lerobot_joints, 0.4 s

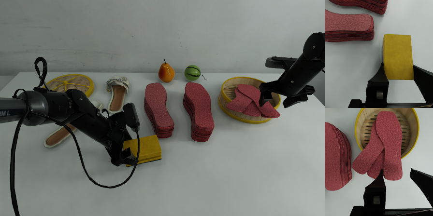R joints -7 116 -100 3 63 -2, 467 -339 121, 26 1 -96, -7 -100 -2, 71. L joints -16 103 -61 -39 43 85, 331 102 56, 11 -47 -87, -96 -26 2, 61. Camera 9 24 512, 74 -2 -67, -1 -100 1
{"right_j1.pos": -7.4, "right_j2.pos": 115.8, "right_j3.pos": -100.3, "right_j4.pos": 2.6, "right_j5.pos": 63.0, "right_j6.pos": -2.2, "right_grip.pos": 71, "left_j1.pos": -16.1, "left_j2.pos": 102.9, "left_j3.pos": -60.9, "left_j4.pos": -39.2, "left_j5.pos": 42.8, "left_j6.pos": 85.2, "left_grip.pos": 61}

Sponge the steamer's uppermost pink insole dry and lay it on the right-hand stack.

{"right_j1.pos": -7.7, "right_j2.pos": 116.4, "right_j3.pos": -100.2, "right_j4.pos": 3.8, "right_j5.pos": 64.1, "right_j6.pos": -2.6, "right_grip.pos": 71, "left_j1.pos": -16.1, "left_j2.pos": 102.9, "left_j3.pos": -60.9, "left_j4.pos": -39.2, "left_j5.pos": 42.8, "left_j6.pos": 85.2, "left_grip.pos": 49}
